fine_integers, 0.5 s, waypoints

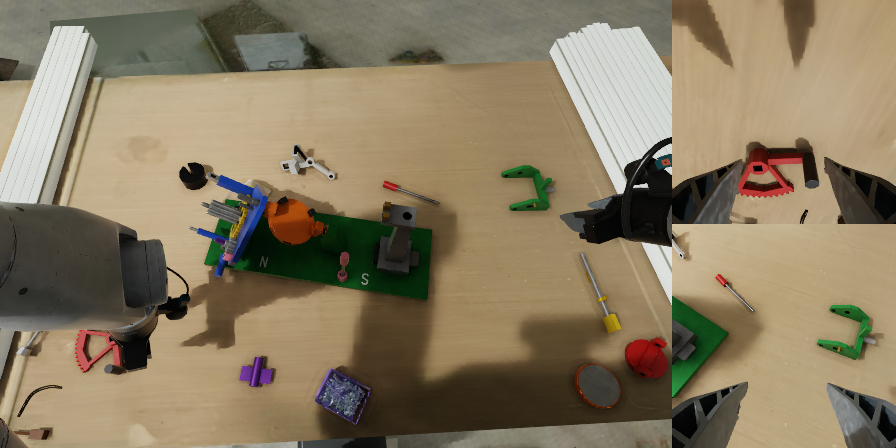R 371 -360 235, 54 19 -82, 34 -94 0, 50. L 257 336 86, -4 33 -94, -97 -23 -4, 52. Camera 101 15 757, 46 -2 -89, -5 -100 0
37076,-35999,23464,-28629,-4980,-9018,4980,25704,33591,8624,-22672,17791,3430,5201

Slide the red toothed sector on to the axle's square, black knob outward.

37059,-35989,23458,-28629,-4966,-9013,4990,22285,36518,9444,-22417,16691,5056,5278
